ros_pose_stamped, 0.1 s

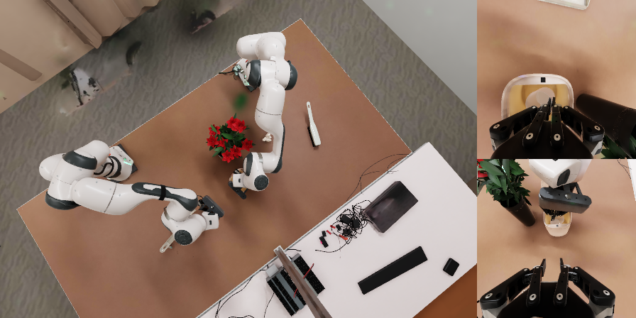R 522 -154 225, -10 38 -92, 98 17 -4, 37. L 476 42 103, -26 -16 -95, -94 -17 29, 5. Camera 542 -7 1472, -11 8 -99, 58 81 0
right_pose: {position: {x: 0.5218, y: -0.1538, z: 0.2245}, orientation: {x: -0.632, y: -0.747, z: -0.116, w: 0.167}}
right_gripper: {position: 0.0366}
left_pose: {position: {x: 0.4761, y: 0.0420, z: 0.1034}, orientation: {x: 0.764, y: -0.626, z: -0.050, w: 0.147}}
left_gripper: {position: 0.0055}

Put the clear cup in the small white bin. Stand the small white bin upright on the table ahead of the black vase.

right_gripper: {position: 0.0364}
left_pose: {position: {x: 0.4808, y: 0.0385, z: 0.0921}, orientation: {x: 0.756, y: -0.636, z: -0.049, w: 0.147}}
left_gripper: {position: 0.0000}
